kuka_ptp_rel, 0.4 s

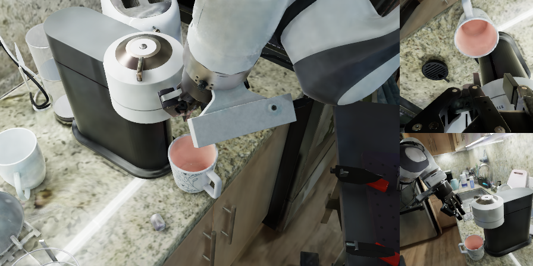R joints 5 -8 0 -144 -36 142 94, 493 -11 252, 21 -32 -92, 88 47 4, 34. Camera 425 450 744, 9 -64 -76, -99 -13 0

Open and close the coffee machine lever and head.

PTP_REL {A1 1.05, A2 8.13, A3 2.82, A4 20.22, A5 0.70, A6 -18.98, A7 8.65}
GRIP(33.2)
